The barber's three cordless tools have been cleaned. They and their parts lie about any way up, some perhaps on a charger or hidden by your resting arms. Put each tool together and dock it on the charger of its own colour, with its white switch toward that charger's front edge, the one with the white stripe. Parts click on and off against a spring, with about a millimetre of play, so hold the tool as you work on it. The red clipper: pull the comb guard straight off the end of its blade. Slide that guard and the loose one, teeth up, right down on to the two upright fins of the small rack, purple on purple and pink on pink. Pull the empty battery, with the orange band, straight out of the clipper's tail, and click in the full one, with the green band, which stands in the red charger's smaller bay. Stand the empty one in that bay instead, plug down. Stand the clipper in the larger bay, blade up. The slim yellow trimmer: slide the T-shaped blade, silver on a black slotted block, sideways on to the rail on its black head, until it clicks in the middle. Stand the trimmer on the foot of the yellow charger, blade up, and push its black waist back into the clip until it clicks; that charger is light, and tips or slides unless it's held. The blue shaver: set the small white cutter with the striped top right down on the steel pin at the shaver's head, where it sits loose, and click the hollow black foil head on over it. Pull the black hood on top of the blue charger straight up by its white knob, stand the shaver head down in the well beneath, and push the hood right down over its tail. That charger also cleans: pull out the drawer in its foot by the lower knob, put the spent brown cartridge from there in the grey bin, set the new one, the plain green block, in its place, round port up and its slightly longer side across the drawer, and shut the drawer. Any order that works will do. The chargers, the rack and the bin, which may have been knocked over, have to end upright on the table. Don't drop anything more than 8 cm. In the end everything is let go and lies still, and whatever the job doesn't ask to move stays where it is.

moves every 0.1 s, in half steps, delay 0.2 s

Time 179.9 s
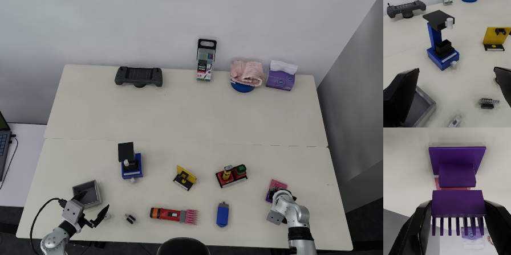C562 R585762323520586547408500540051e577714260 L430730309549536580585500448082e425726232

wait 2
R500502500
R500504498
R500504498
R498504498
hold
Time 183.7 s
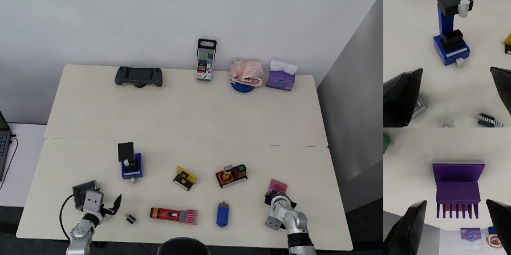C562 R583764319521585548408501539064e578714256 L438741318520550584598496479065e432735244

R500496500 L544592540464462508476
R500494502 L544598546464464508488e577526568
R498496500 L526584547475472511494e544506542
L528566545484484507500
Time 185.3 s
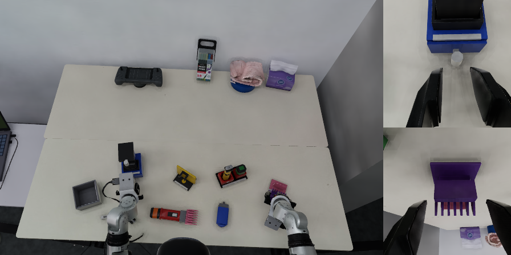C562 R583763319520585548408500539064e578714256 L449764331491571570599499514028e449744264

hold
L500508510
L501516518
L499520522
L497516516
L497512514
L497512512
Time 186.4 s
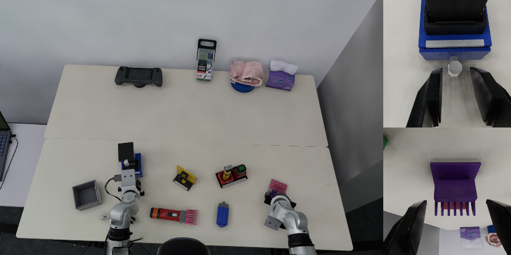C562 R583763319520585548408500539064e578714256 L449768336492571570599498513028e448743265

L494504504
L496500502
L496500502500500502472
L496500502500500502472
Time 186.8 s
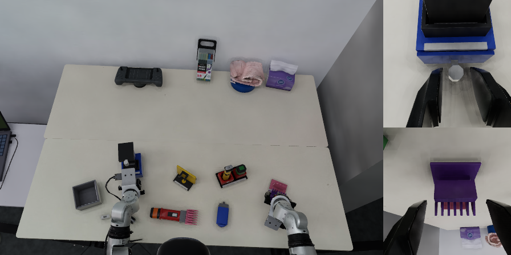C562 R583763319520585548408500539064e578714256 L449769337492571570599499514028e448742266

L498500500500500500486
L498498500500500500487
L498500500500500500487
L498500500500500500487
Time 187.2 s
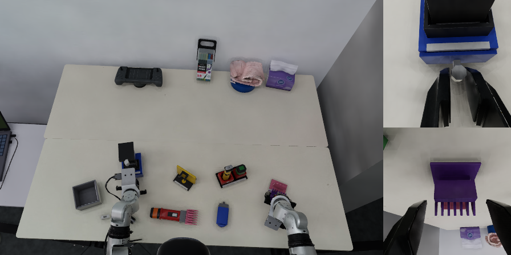C562 R583763319520585548408500539064e578714256 L449769337491571570599499513014e448742266

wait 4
L503500486
L507500470
L508500458
L510500453
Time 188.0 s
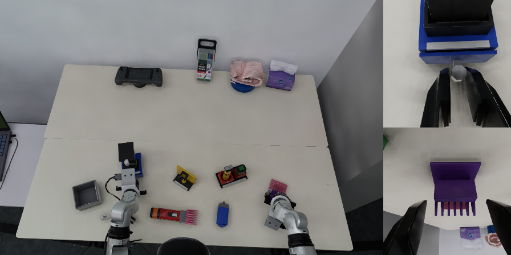C562 R583763319520585548408500539064e578714256 L449769336491571570599499513014e448743265

L508500456
L506500460
L505498470
L505500474
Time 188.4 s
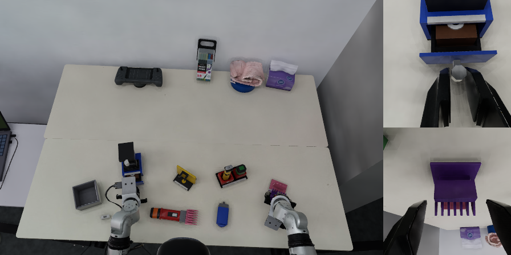C562 R583763319520585548408500539064e578714256 L450770329491571570599499513014e448745259

L505500478
L505498480
L503500482
L503500482
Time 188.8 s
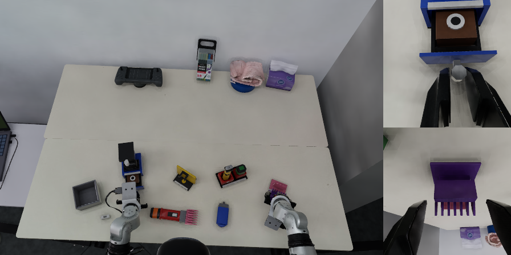C562 R583763319520585548408500539064e578714256 L450769325491571570599499513014e449746255

L503500482
L503500482e491498484
L503500488e489498489
L502500494
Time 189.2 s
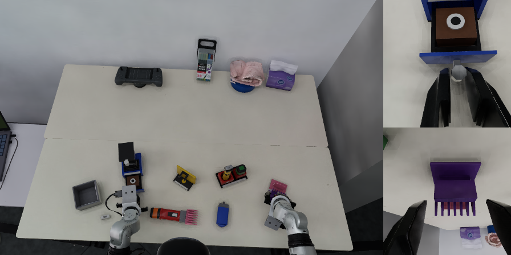C562 R583763319520585548408500539064e578714256 L451769322492571570599499513014e449747253

L504500498
hold
hold
L502500498500502500515
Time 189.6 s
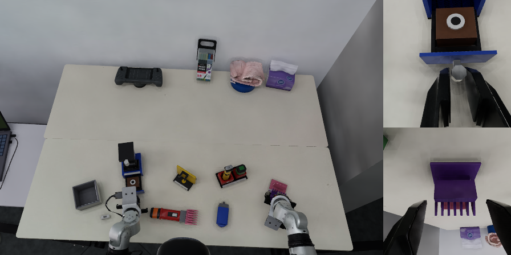C562 R583763319520585548408500539064e578714256 L451769321491571570599499513014e448746252

L500500498500502500515
L502500498498502500512
L504506496
L502506496
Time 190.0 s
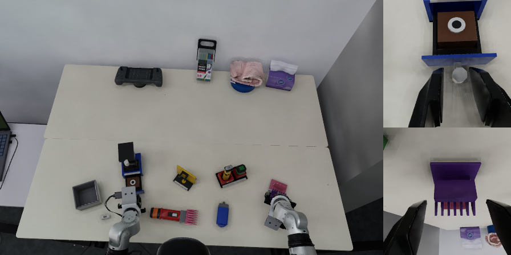C562 R583763319520585548408500539064e578714256 L451769321491570570599499513027e448746252

hold
hold
L501484484
L505466470500498500500
L505454476506502500500
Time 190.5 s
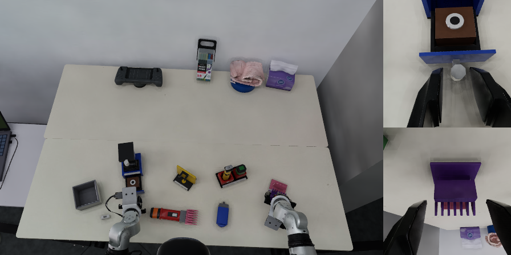C562 R583763319520585548408500539064e578714256 L451769320492572569599499513028e448746252

L501458486508508500500
L493466524504508502525e471484529
L493472556502504500525e469476558
L495494566496496496519
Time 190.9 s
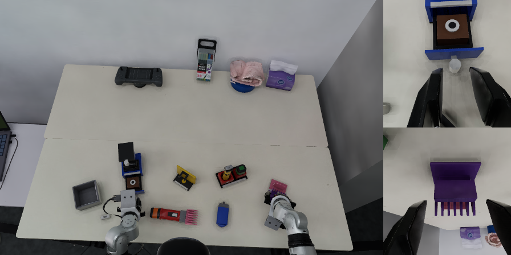C562 R583763319520585548408500539064e578714256 L451761318493569572599499510039e449746254

L497514556492488496507
L493518530492488500500
L493512512494494502500
L498504502e492496500
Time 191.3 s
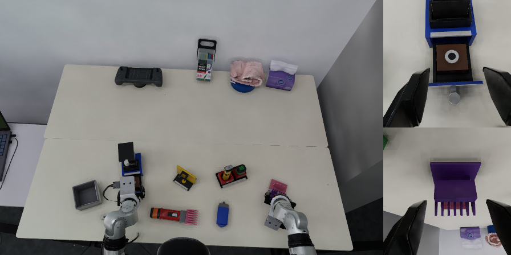C562 R583763319520585548408500539064e578714256 L450761329491571570599499514058e446743262

hold
L502498504
L504498502
hold
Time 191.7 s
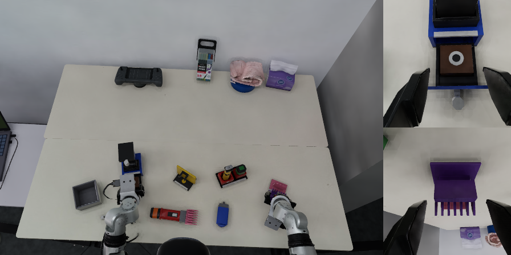C562 R583763319520585548408500539064e578714256 L450761329490572569599500515058e446743263

hold
hold
hold
L500504504508500502500
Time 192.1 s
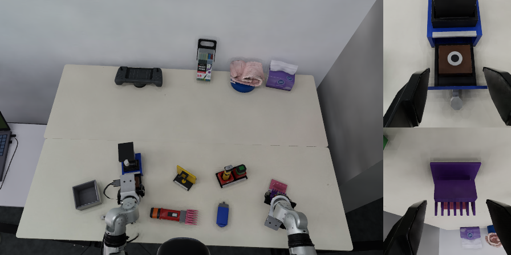C562 R583763319520585548408500539064e578714256 L450761329490572569599500515058e446743262

L498508508514500505500
L496512508518498507500
L498510510520500509500
L497512516516500505500
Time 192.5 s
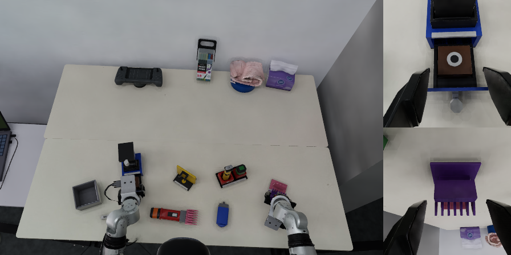C562 R583763319520585548408500539064e578714256 L450762330489568572599500514058e445743261

L493510520510500504500
L493514518
L493510512
L492508510
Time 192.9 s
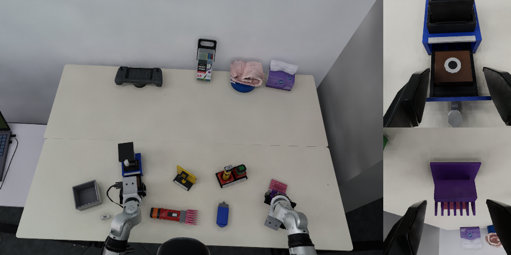C562 R583763319520585548408500539064e578714256 L450765332489562578599501514058e444743258

L492508510
L493510512
L493510514
L493508512
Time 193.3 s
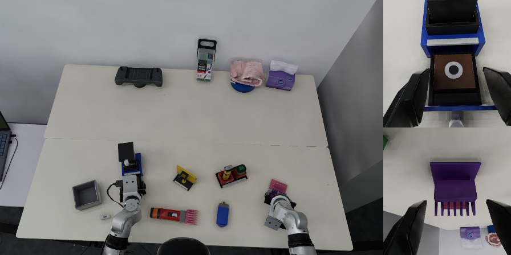C562 R583763319520585548408500539064e578714256 L450767334489562578599501514058e444743259

L492504506
L492502502
L494498500502498502460
L494500500502498504460
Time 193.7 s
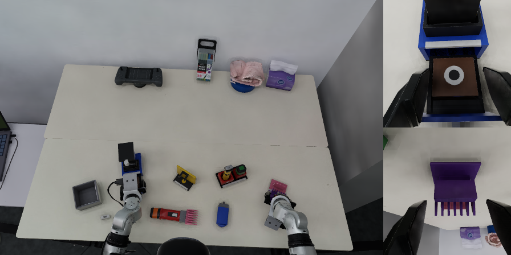C562 R583763319520585548408499539064e578714256 L450768336489562577599501514058e444743260

L496500500502498502460
L496500500502498502460
L496500498500500500460
hold
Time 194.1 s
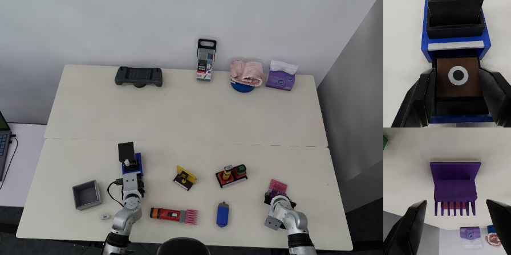C562 R583763319520585548408499539064e578714256 L449768336487561578599502515044e444743260

hold
hold
hold
hold
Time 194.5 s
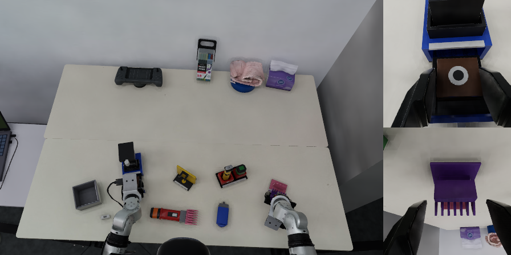C562 R583763319520585548408499539064e578714256 L449768336488561578599502514044e444743260

L500482500
L500466500
L500452502
L500446502
L472444497504494500490
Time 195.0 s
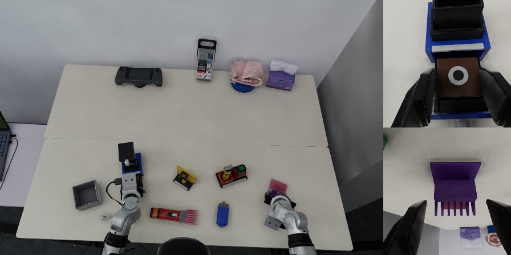C562 R583763319520585548408499539064e578714256 L449764336487562578599502514044e444742261

L444440493506490502490
L411438488510480504490
L393442485512474503490
L381458478514466505490
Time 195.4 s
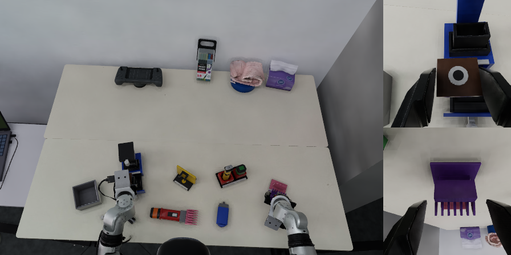C562 R583763319520585548408499539064e578714256 L442755335483559579598503519044e441741262

L374472472518460505490
L378490470522452507490
L378498468526444509490
L402510465527444511490
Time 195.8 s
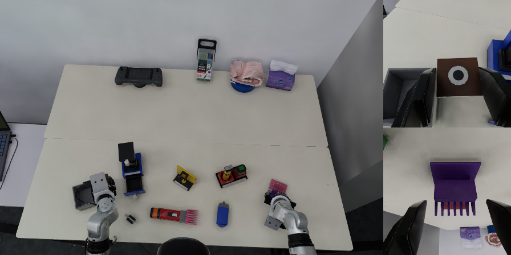C562 R583763319520585548408499539064e578714256 L419749330462551577591504542044e437740257

L424516464527444513490
L464510470523454511490
L497502476516464509490
L507496486508480508490
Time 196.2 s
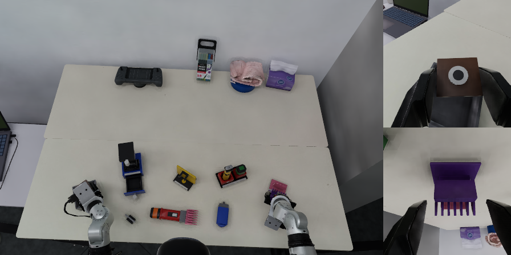C562 R583763319520585548408499539064e578714256 L407752324439540569575500566044e441743252

L504492494504492506490
L500494500
hold
hold
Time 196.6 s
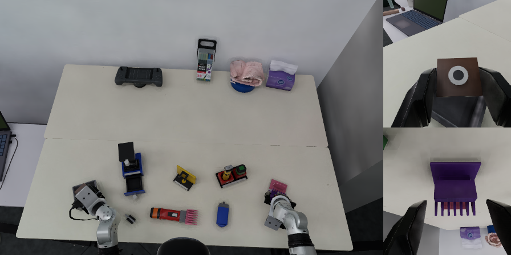C562 R583763319520585548408499539064e578714256 L407752322430535563566498575044e445745251

hold
hold
hold
hold
hold
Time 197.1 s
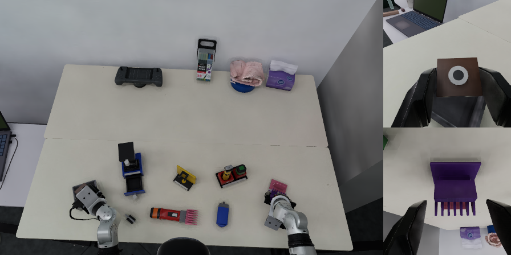C562 R583763319520585548408499539064e578714256 L408752322430534563566498575044e445745251

L500508498502500504490
L500514498506498508490
L502518498506498510490
L502512500504500506490
L502510500504500506490
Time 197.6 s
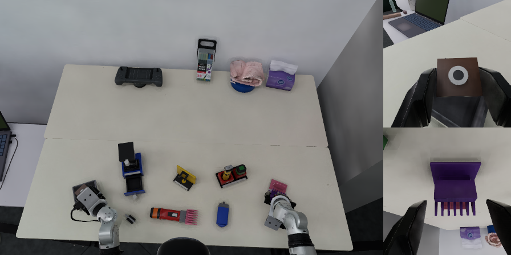C562 R583763319520585548408499539064e578714256 L407753321428531562565499576044e446746250

L502514500506500506490
L502518498506500508490
L500514500504500506490
L502506500
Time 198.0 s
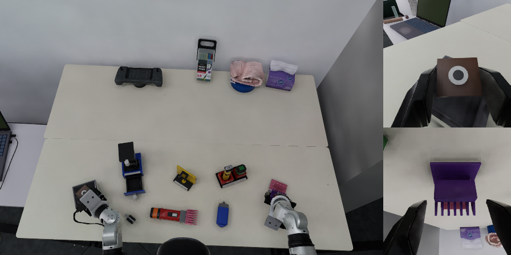C562 R583763319520585548408499539064e578714256 L408756321427526563565499576044e447746249

hold
hold
hold
hold
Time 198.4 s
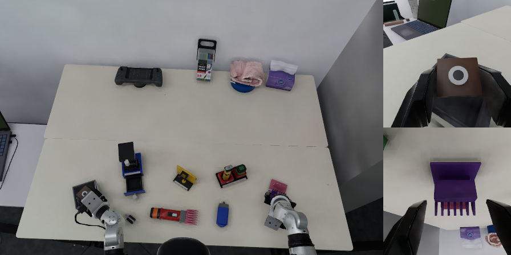C562 R583763319520585548408499539064e578714256 L408757321426524563565499576044e448747248

L502500502500500500515
L500500502500500500515
L500500502500500500513
hold
hold
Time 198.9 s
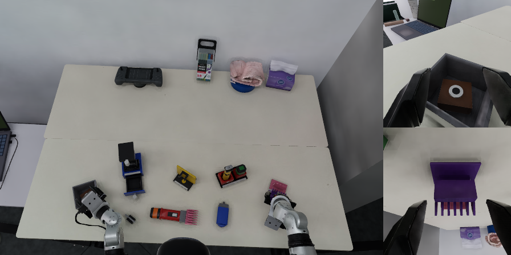C562 R583763319520585548408499539064e578714256 L408757321426524563565499576057e448747248

hold
hold
R521478489498510502500 L511496489
R543456476498520504500 L523492479
R558442463496536510500 L529488475
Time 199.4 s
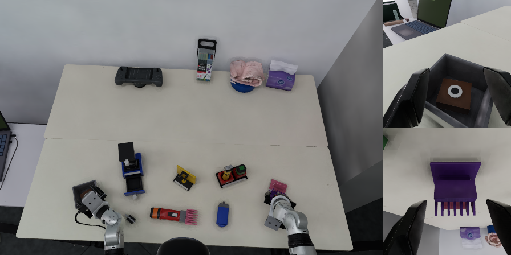C562 R584762319521585548408500540064e579712255 L408757321427524564565499576058e448747248

R562440459495548514500 L529488477
R552450461495556518500 L517492485
R546464462495558518500 L510496494
R536480464495560518495 L502500496
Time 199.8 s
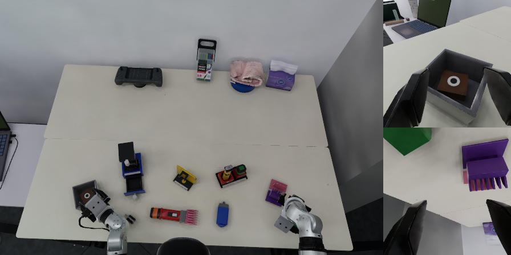C562 R594753313528587540419499559064e580707253 L412755317427524564565499576058e450747245

R532488466495560516495 L500502496
R523498469495562514494 L500502496
R519504471495562514500 L500504496
R509518472495560514500
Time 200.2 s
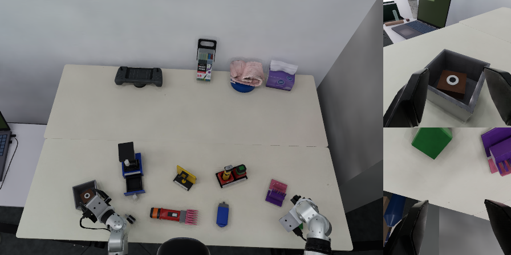C562 R601749306533592523449496586059e580705252 L413755317427523564565499576058e450747244

R503530472495560516500
R489550471495560514500
R479564471495560514500e496524502
R471566475494548508500e496520502
